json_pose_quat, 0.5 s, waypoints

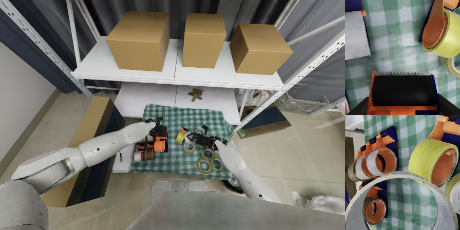R 443 -72 207, 41 66 -63, -5 -67 -74, 81. L 469 136 211, 14 -27 -95, -10 -96 26, 57. Base. Camera 161 60 1007, 51 1 -86, 0 -100 -1
{"right": {"position": [0.443, -0.072, 0.207], "rotation": [0.390, -0.896, 0.108, -0.183], "gripper": 0.081}, "left": {"position": [0.469, 0.136, 0.211], "rotation": [0.133, 0.987, -0.041, 0.076], "gripper": 0.057}, "base": [0.000, 0.000, 0.000]}

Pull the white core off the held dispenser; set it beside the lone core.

{"right": {"position": [0.538, -0.212, 0.153], "rotation": [0.120, -0.976, 0.031, -0.177], "gripper": 0.074}, "left": {"rotation": [0.134, 0.987, -0.041, 0.077], "gripper": 0.040}}
